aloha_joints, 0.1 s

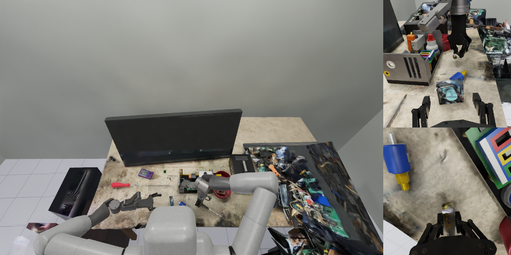R joints 116 29 -130 -113 133 55 -25, 319 -112 42, 0 0 -100, 82 -58 0, 19. L joints -81 78 125 -103 -67 -35 -43, 320 136 83, 17 -97 -15, -99 -17 1, 71. Camera -82 -40 1149, 70 -2 -72, -2 -100 1
[-1.407, 1.358, 2.190, -1.803, -1.174, -0.618, -0.755, 0.99, 2.026, 0.508, -2.276, -1.978, 2.317, 0.951, -0.433, 0.26]

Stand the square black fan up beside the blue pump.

[-1.407, 1.358, 2.190, -1.803, -1.174, -0.618, -0.755, 1.00, 2.004, 0.471, -2.303, -1.964, 2.313, 0.920, -0.433, 0.00]
